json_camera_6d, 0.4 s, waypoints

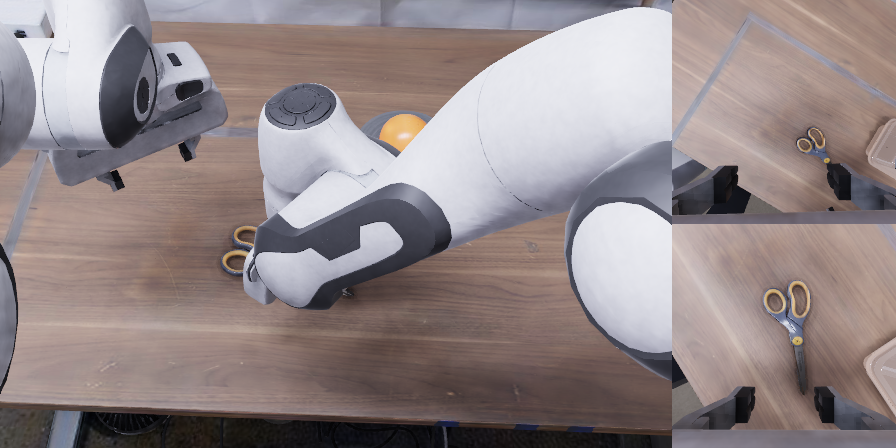R -37 44 896, -1 56 83, 57 -68 46, 51. L -220 -70 834, 0 56 83, 87 -41 28, 77. Camera 872, 0 -56 -83
{"right": {"position": [-0.037, 0.044, 0.896], "rotation": [-0.820, -0.481, 0.309, 0.572, -0.679, 0.461], "gripper": 0.051}, "left": {"position": [-0.220, -0.070, 0.834], "rotation": [-0.496, -0.720, 0.485, 0.868, -0.412, 0.276], "gripper": 0.077}}

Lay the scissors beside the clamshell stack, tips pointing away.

{"right": {"position": [-0.066, 0.020, 0.937], "rotation": [-0.880, -0.396, 0.263, 0.476, -0.731, 0.489], "gripper": 0.052}, "left": {"position": [-0.270, -0.055, 0.819], "rotation": [-0.494, -0.722, 0.485, 0.870, -0.408, 0.277], "gripper": 0.078}}
